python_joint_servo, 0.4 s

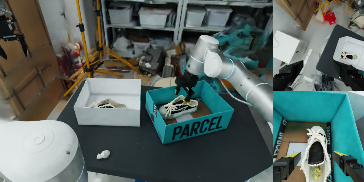R joints -70 40 -9 60 -90 -1 -7, 918 -102 116, -13 23 -96, 87 49 0, 84. L joints 91 85 -39 61 108 -35 -89, 714 721 425, 1 -3 -100, 46 -89 3, 84. Camera 64 5 830, 77 15 -63, 19 -98 0
right.servo_j([-1.221, 0.697, -0.157, 1.050, -1.565, -0.010, -0.117])
right.gripper.move(0.084)
left.servo_j([1.582, 1.475, -0.682, 1.073, 1.883, -0.605, -1.550])
left.gripper.move(0.084)

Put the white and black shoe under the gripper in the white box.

right.servo_j([-1.178, 0.694, -0.221, 1.042, -1.574, 0.025, -0.119])
